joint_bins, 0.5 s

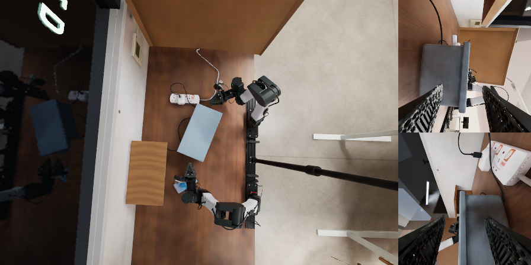R joints -54 104 17 66 -77 67, 292 -361 123, 90 42 -8, -5 -8 -100, 68. L joints -6 127 58 53 77 -75, 412 46 121, 13 -99 -5, 1 -5 100, 69. Camera 356 -51 1122, 1 -11 -99, -100 -5 0

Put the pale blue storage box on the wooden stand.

152 129 113 170 150 154 190 110 126 121 147 113 114 193
